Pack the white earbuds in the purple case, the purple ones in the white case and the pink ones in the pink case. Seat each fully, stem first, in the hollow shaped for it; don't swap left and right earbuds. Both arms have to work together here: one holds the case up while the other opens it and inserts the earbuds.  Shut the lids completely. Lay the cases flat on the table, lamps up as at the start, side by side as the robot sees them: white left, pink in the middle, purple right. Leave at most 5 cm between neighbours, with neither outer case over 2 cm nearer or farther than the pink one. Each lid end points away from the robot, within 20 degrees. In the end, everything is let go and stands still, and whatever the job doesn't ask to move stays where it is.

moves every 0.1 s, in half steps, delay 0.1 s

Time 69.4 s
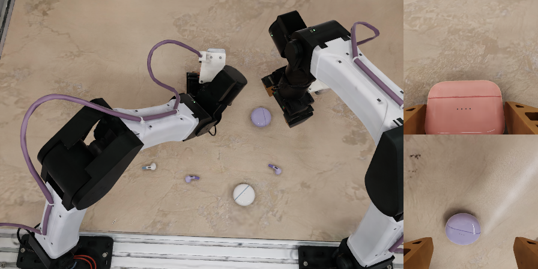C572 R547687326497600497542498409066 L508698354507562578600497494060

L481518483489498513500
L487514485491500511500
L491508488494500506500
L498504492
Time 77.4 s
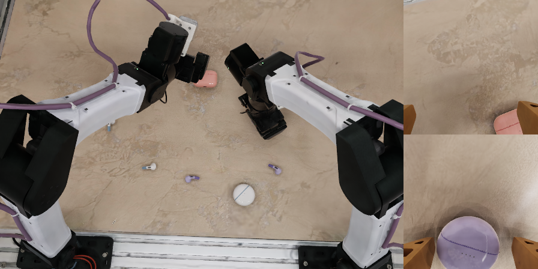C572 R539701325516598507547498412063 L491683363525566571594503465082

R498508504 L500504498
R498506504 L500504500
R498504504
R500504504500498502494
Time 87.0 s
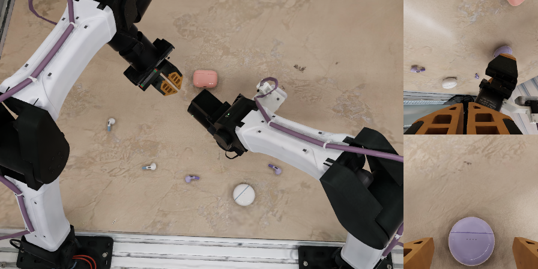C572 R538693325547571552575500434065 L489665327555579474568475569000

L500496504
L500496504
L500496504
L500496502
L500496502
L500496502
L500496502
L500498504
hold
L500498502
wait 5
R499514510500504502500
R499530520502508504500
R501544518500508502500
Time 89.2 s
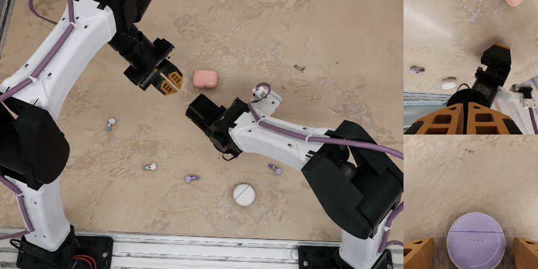C572 R537699326548571552574499433065 L489665328555579474568475569000

R506514506
R508510504
R510508503
R508506502498504500494
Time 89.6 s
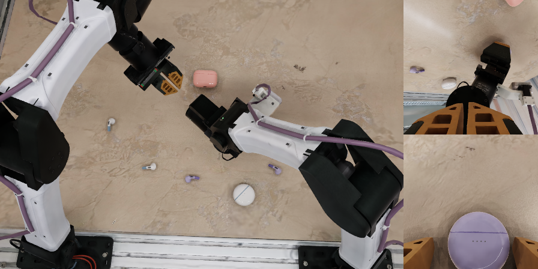C572 R537701327548571552574500432065 L489665328555579475568475569000

R504504500498502500494
R500502498498500500488
R500500498498500500488
R500500500498500500488
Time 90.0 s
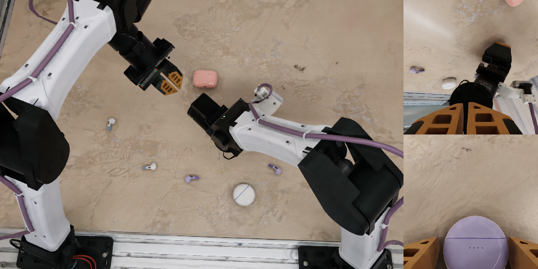C572 R538701327548571551573500431053 L489665328555579475568475569000

R500500500498500500488
R500500498498500500494
R502500498498500498494
R502494496498500498494
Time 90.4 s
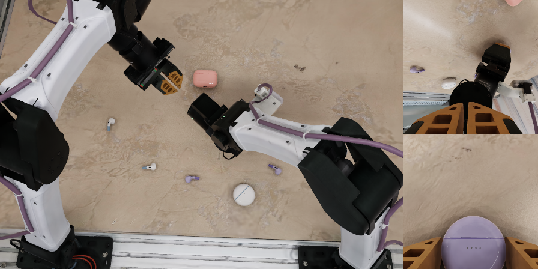C572 R538701327548571551573500431049 L489664328555579475568475569000

R504488496496500498504
R504478494
R506468494
R504452496
R500436500
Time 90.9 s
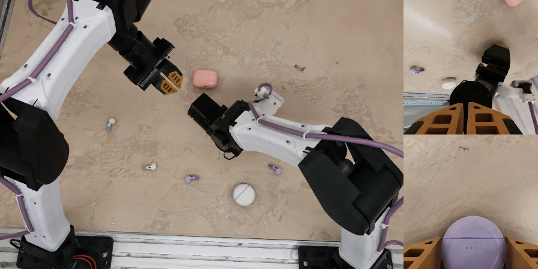C572 R539701326549571550573498431049 L489664328555580475568475569000

R494424506
R491416511508498506500
R493428510508498506500
R498444506508498504500
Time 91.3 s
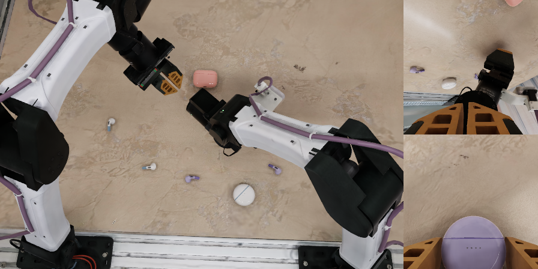C572 R538696326550572549572496431049 L489664328555580475568475569000

R498456506506498504500
R498460506506500504500
R496460506506500504500
R496460506506498504500
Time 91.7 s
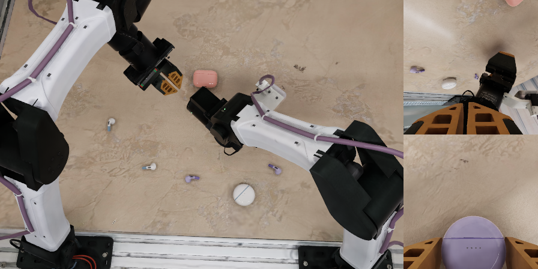C572 R539695326550572549572497431049 L489664328555580475568475569000

R494464506506498504500
R496476506506498502500
R498490504
hold
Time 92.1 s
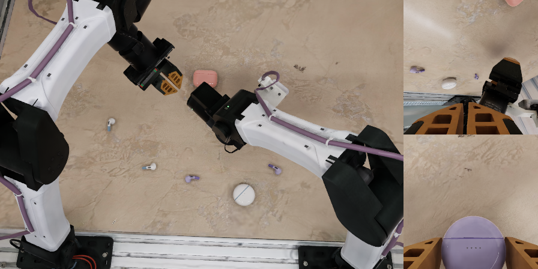C572 R538690327548572551572501431049 L489664328555580475568475569000

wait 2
R472498504496476506500
R442496505491454517500
R422488505495436524500
R412484501498428530500
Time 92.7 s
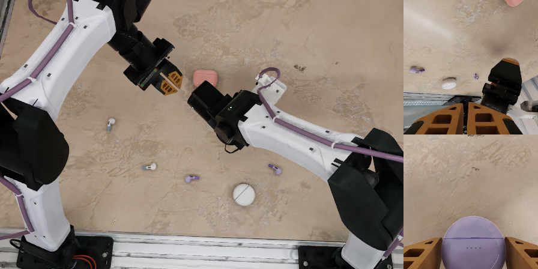C572 R537689327544573552577499436049 L489664328555580475568475569000

R408486497506422528500
R400486498511418525500
R396486496519416523500
R394480498527414522500
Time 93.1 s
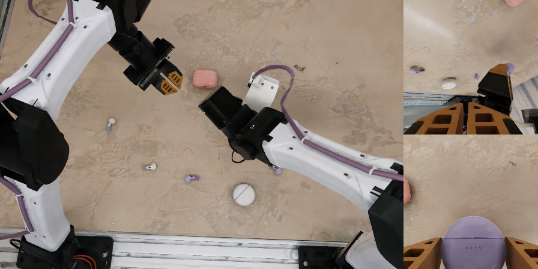C572 R529686326516576563595507468049 L489664328555580475568475569000

R394472498533416522500
R392464498537416522500
R390454498543416524500
R390448496545416523500
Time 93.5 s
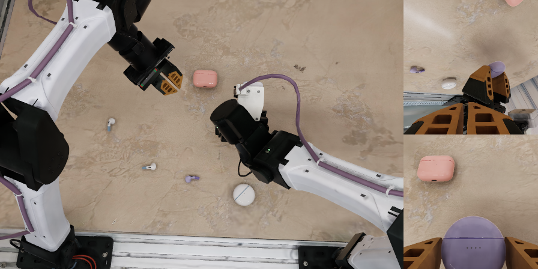C572 R520686324489570570599511505049 L489664328555580475568475569000

R393442494551418523500
R396432496558420525500
R401428494565426522500 L502496496494498500500
R405424493571428522500 L503494490490496499500
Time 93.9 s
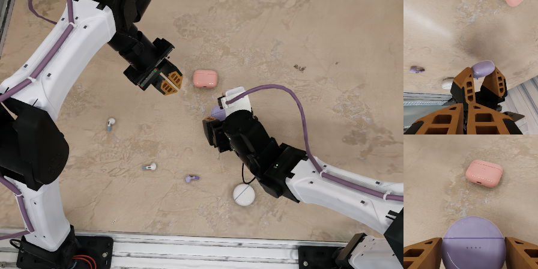C572 R511685322463558572591509540049 L489664328555580475568475569000

R413434489571434520500 L517492475480492497500
R421450485569438514500 L530490460470490496500
R433468480559448511500 L543504447468490494500
R443474481551456511500 L552520437468492494500
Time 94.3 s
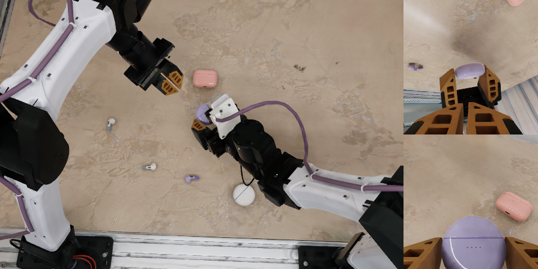C572 R503682322445542572579498562049 L489664327556579474566476571000

R455468485539468514500 L553532439474496496500
R467464484529476516500 L554528457486498493500
R473462484521480517500 L545516475496498492500
R477468483515484517500 L537508482498498492500
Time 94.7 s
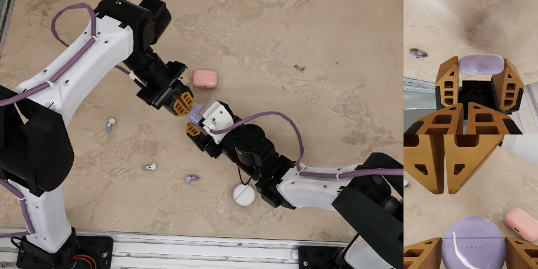C572 R499683322437533570570487570049 L495671318554576464566489575000

R481478483511484513500 L527496490500498492500
R481482483511486513500 L522490495498498492500
R485482487509488512500 L518488495498498492500
R486476493509490512500 L518488495498498492500
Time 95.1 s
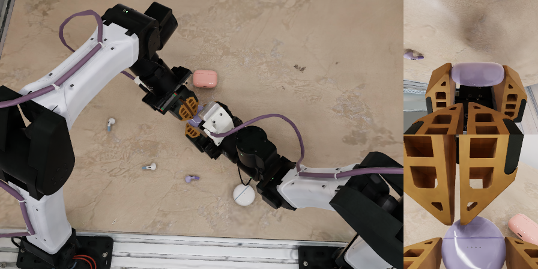C572 R498682321433530568568486572049 L497673316555576464565489575000

R490468499509494514500 L516488493498500492500
R492470502509498512500 L516488493498500492500
R494480502506500508500 L514488493498500494500
R498490502 L510492493
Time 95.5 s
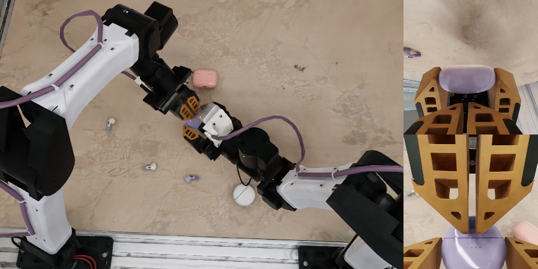C572 R496680320429524567566487574049 L498673316556575464565488575000

L506496498
R502502502
R504504502
R504506502
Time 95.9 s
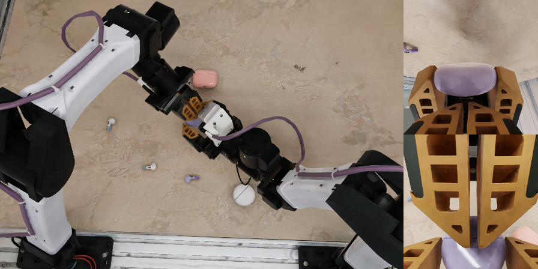C572 R496678320429522567566487574049 L499672315557573464564487576000

R502504502
R502504500
R502504500
R502504500
R502504500
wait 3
L502506500
L504512500
L502516502
L498522502
L494524504498498502500
L492526506
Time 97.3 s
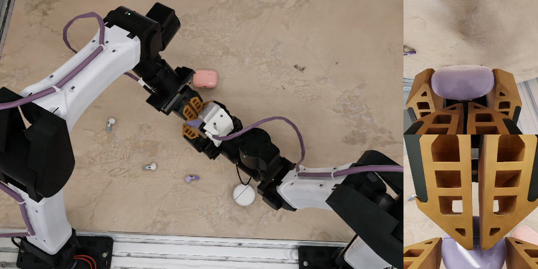C572 R496679320429522567566487574049 L500673316558573464564486575000

L492522506
L494518506
L494516502
L492516500
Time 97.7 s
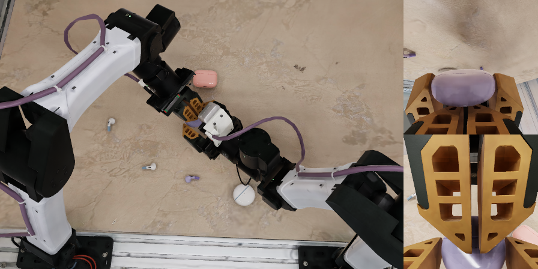C572 R496679320429523567566487574049 L500674316558573465564486575000

L488514503
L484508507
L481506513
L475504517
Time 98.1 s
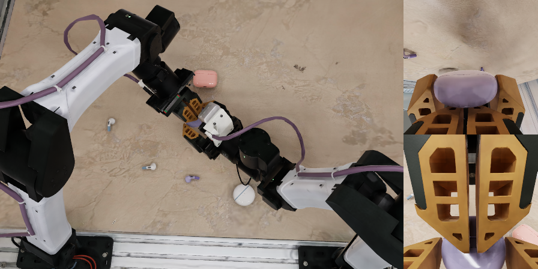C572 R496679320429523567566487574049 L499674316558573464564486576000

L475506517
L477508517
L479512513496504504500
L481520511494504504500
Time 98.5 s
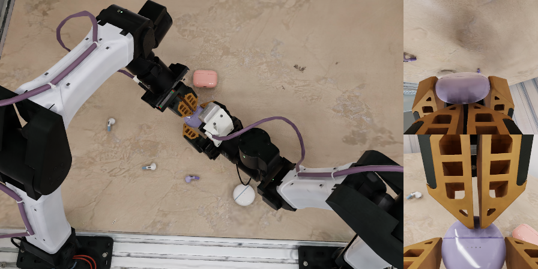C572 R496679320430523567566487574049 L497673319559573467563484576000

L480528509492502506500
L480530509490502507500
L482528507490502507500
R498496502 L484524505490502507500
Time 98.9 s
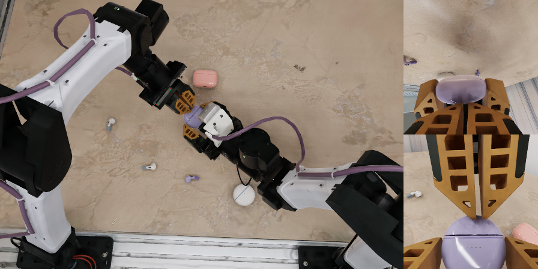C572 R497679320430524567566487574049 L496674320560573467563483576000

R498494502 L486522501492502506500
R498494502 L488520499492502506500
R498494500 L490520499492502506500
R498494500 L490520499492502506500
R498494500 L490520499492502506500
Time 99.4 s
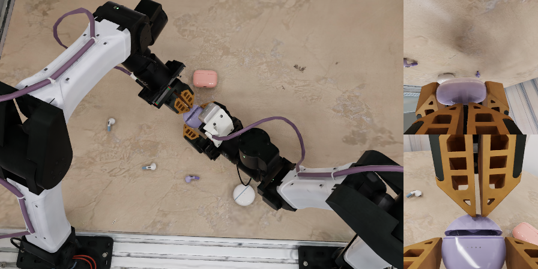C572 R497680320430524567566487574049 L495674321559573467563484576000

R498492502 L490516499494502504500
R496490502 L494510496496502504500
R496488502 L496506494
R496488502 L500502496
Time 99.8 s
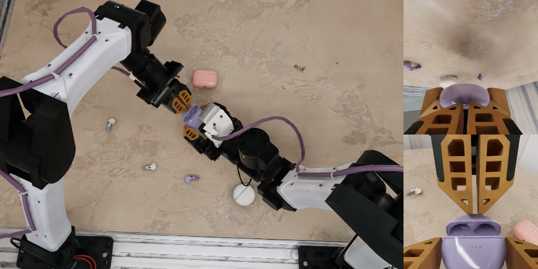C572 R497680320430525567566487574049 L494676321558573464563487576000

R496490502
R498492502
R498494502
L502496500
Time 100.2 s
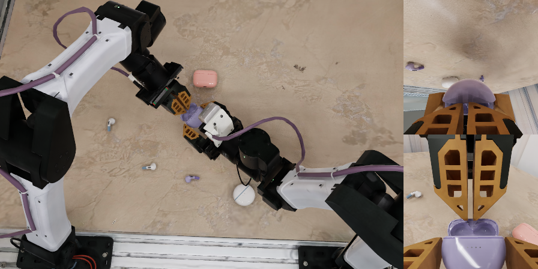C572 R497679320430523567566487574049 L493677321557574464564488576000

hold
L502498502
L502498500
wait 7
L484478497498504502500
L465460492496508504500
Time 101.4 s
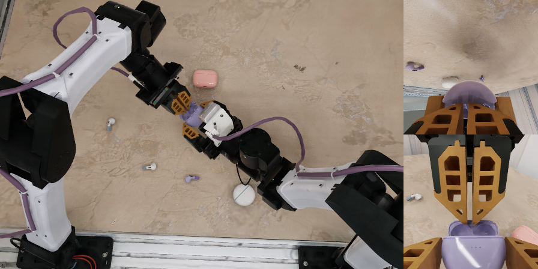C572 R496678320429522567566487574049 L493677321557574464564488576000

L440450507506518506514
L419454523517526509506
L395492518527546518514
L382528501534566526510
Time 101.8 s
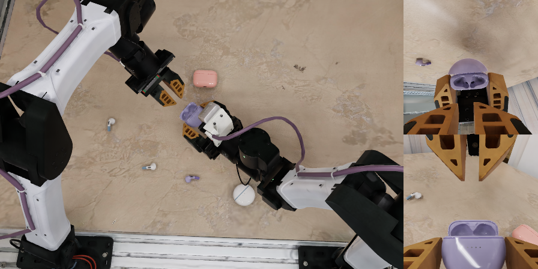C572 R496679320430523567566487574049 L487668324554577466570481569009

R500494502504500500500 L367558480534586534526
R500488504506502502500 L356568474536598536518
R481462521518504507500 L348568469530606538510
R462434538529504512500 L344554469530608536500
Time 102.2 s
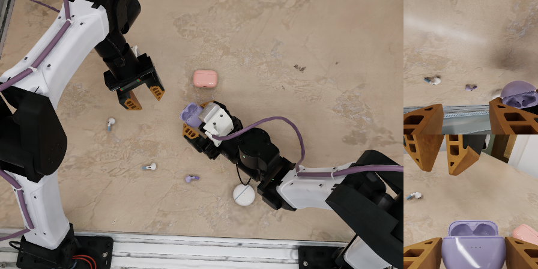C572 R496679320430523567566487574049 L471677323530588463592483535035

R441406560541508518500 L363538482528602528500
R430386566549508521500 L377530491523592523500
R431392560547508521500 L408536507517568517500
R443406551543508520500 L433544514511550513500
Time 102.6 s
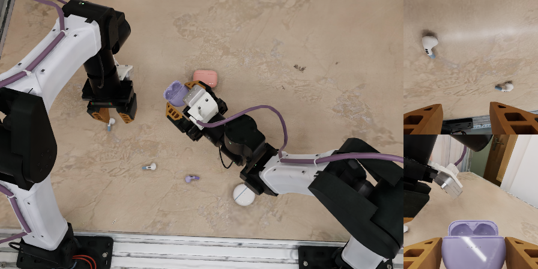C572 R486668330430507571569481570049 L453685317502592461599494489035

R470440528529506512500 L455540519511530509500
R489464511518506507500 L469536518506518508500
R500480498512504503500 L477526513504510508500
R502484496510504501500 L479520509502504506500
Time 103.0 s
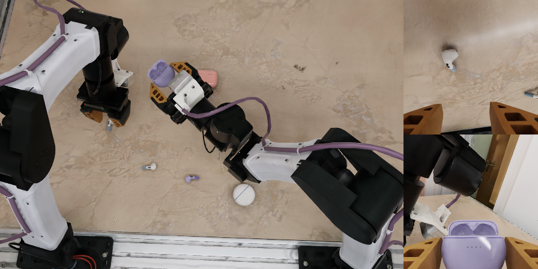C572 R481660336430495572571477567049 L448689318494593465597496474035

R500486496510504501500 L480518505500502506500
R500486496508504502500 L480518503498502506500
R500490496506502502500 L482516501498502506500
R502494498 L482516501498502506500
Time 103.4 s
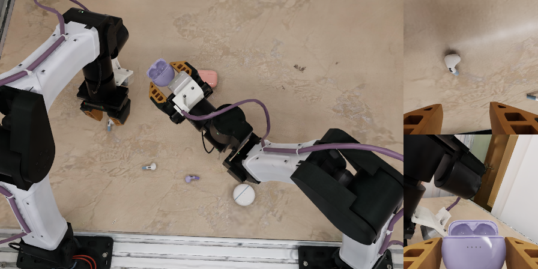C572 R480659335431493572571476566049 L448689319494594466596497473035

L484514499498500506500
L488510499
R502504500 L494504500
R500506500
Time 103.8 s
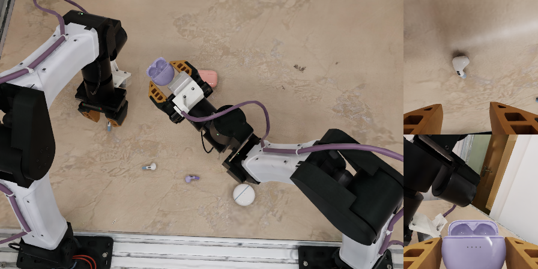C572 R481658335432491572572475565049 L446691319491594466596499472035

R500506500
R500506500
R500506500
R500506500
R500506500
R500506500
R500504500
hold
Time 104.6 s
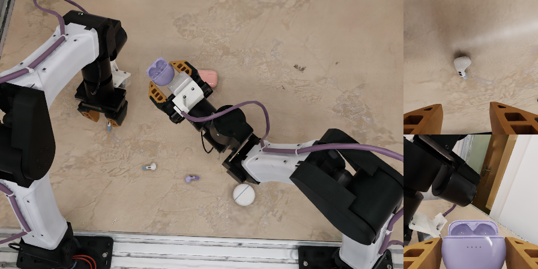C572 R481658335432491572572475565049 L446691319491594466596499472035

hold
L503516512502498500496
L506532526504496500500
L504544532504494500494
L504546536506494498500
L504536528506494498500
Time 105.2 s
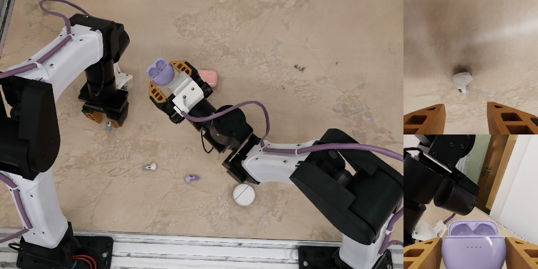C572 R481658335432491572572475565049 L446697320490593464596499472030

L505528522508494498500
L507520514506496498500
L504516508
L502512502
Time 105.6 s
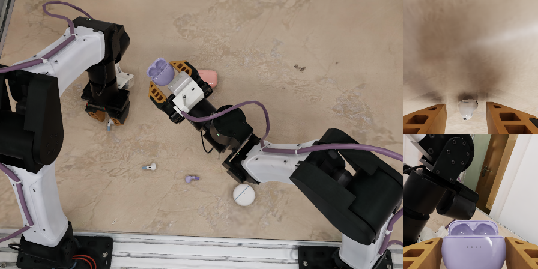C572 R481658335432491572572475565049 L446701323491593465596499473029

L502510498
L502506500500496500495
L502504498500496500495
L502504498500496500494
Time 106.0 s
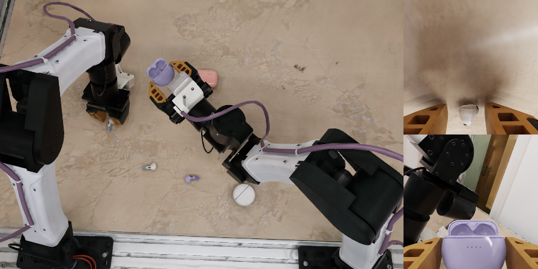C572 R480658335432491572572475565049 L446702323491594466596500473026

L502504498500496500494
L504504498500496500494
L504504498500498500494
L504504498498498500494
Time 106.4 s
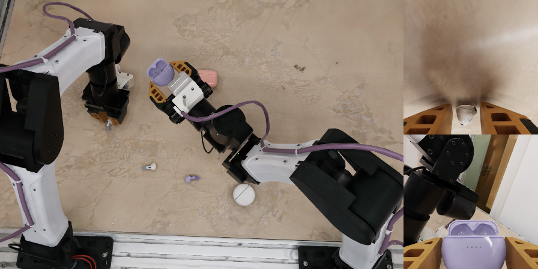C572 R480658335432491572572475565049 L445702323491594466597500474018

L502502496498500500494
L502496496498500500494
L502490494496500500495
L502478492496500500495
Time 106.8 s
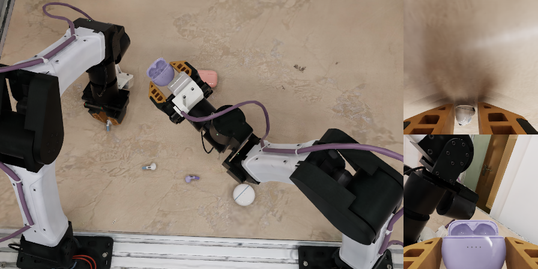C572 R480658335432491572572475565049 L446702323491594466597500475015

L501468490496500500507
L502452492
L502436494
L502428500500500500500
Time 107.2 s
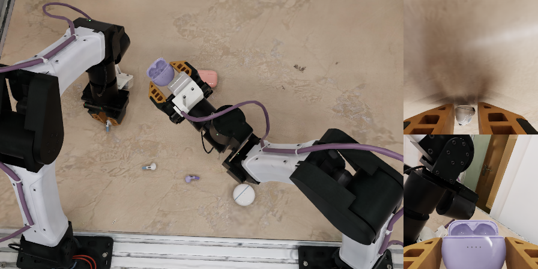C572 R480658335432491572572475565049 L445701323491593465597500475015

L504426502502500498500
L502438496
L502446494
L502452492
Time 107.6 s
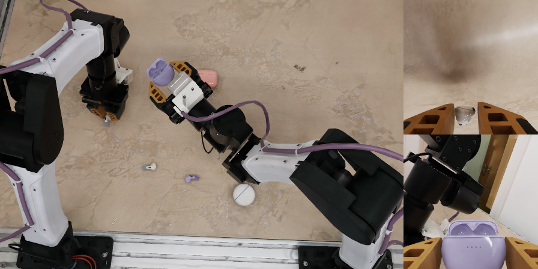C572 R480658335432491572572475565049 L446697324491593465597500475015

L502454496
L502454498
L502456498
L502460498
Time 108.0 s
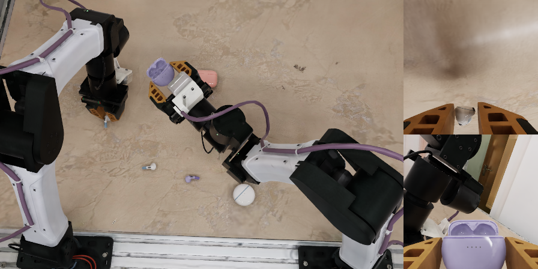C572 R480658335432491572572475565049 L446695324490593464597500475015

L502470498
L502486498
hold
L502506498
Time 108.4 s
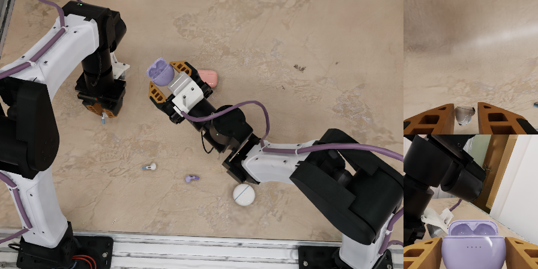C572 R480658335432491572572475565049 L446690323491594466597500475015

L502506500
L502506500
L500506500
L500506500
L500506500
L500506500
L500506500
L500506500
L500506500
L500506500
L500506500
L500504500
L500504500
L500504500
R479476509510500505500 L484480509510496499500
R457452517521498509500 L469456516518492501500
R428426530533496516500 L446416531534484498500
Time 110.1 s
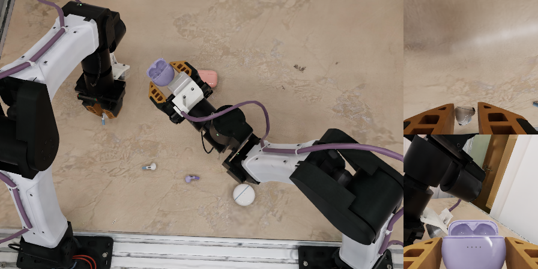C572 R480658335432491572572475565049 L446690323492593465597500475015

R408404535539494520500 L430378544548480497500
R412408529539494520500 L429348554560474497500
R423416521535494518500 L435334560566470496500
R450446507525496513500 L465328558566468496500
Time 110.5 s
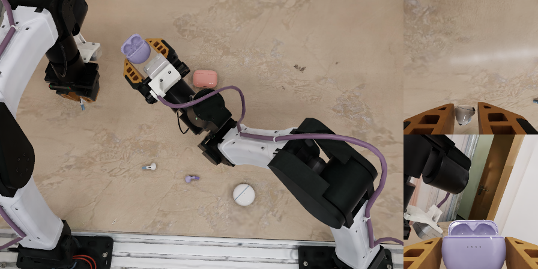C572 R468646343433474569574471561049 L435675329499599486599500489015

R472470500516496507500 L491326553564464494500
R484486493510496503500 L531332546560464491500
R486490493508496502500 L560338541557464487500
R486490493508498502500 L590346535555470485500
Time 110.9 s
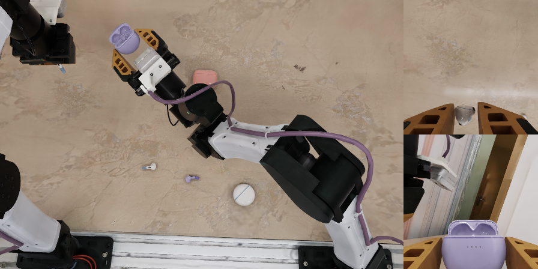C572 R465642344433468567574470560049 L432654338501599514600499504015

R486490493508498502500 L604350532553472483500
R488490495506498502500 L596358536555474483500
R492492494 L585366543555476483500
R496494496 L564426540541478488500
